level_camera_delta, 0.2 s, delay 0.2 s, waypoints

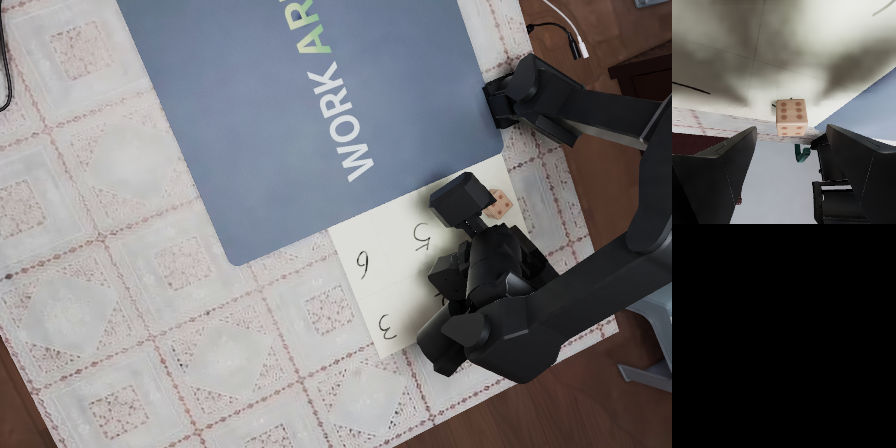R 390 704 -60, 44 79 43, -69 0 72, 64. Camera 748, 24 97 -10, 97 -24 0

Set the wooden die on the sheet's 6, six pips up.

R502510502499499500495
